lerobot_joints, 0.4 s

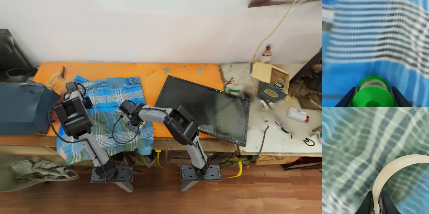R joints 54 119 83 -37 0 0, 267 133 26, 17 23 -96, 81 -59 0, 9. L joints 28 115 76 -30 0 0, 392 443 27, 32 17 -93, 48 -88 0, 34. Camera -172 2 940, 53 -3 -85, -2 -100 2
{"right_j1.pos": 53.8, "right_j2.pos": 118.6, "right_j3.pos": 82.5, "right_j4.pos": -36.8, "right_j5.pos": -0.1, "right_j6.pos": -0.1, "right_grip.pos": 9, "left_j1.pos": 28.3, "left_j2.pos": 115.0, "left_j3.pos": 75.6, "left_j4.pos": -29.7, "left_j5.pos": -0.2, "left_j6.pos": -0.3, "left_grip.pos": 34}

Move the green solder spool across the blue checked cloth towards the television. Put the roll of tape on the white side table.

{"right_j1.pos": 53.8, "right_j2.pos": 118.6, "right_j3.pos": 82.5, "right_j4.pos": -36.8, "right_j5.pos": -0.1, "right_j6.pos": -0.1, "right_grip.pos": 0, "left_j1.pos": 28.3, "left_j2.pos": 115.0, "left_j3.pos": 75.5, "left_j4.pos": -29.5, "left_j5.pos": -0.2, "left_j6.pos": -0.3, "left_grip.pos": 28}
